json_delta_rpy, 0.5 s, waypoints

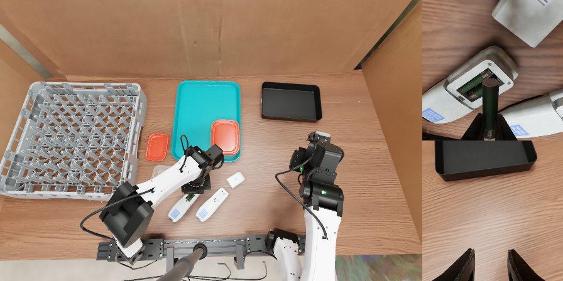R 286 -341 234, 68 -22 -70, -29 -96 2, 21. L 198 33 72, -22 12 -97, 6 -99 -13, 9. Camera 54 -33 945, 37 0 -93, -4 -100 -1

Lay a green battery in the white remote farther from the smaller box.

{"right": {"position": {"x": 0.1, "y": 0.3, "z": 0.0}, "rotation": {"roll": 0.0, "pitch": 0.0, "yaw": -0.1}, "grip": 0.24}, "left": {"position": {"x": -18.0, "y": -53.4, "z": 6.0}, "rotation": {"roll": -4.2, "pitch": 5.4, "yaw": -29.1}, "grip": 0.00}}
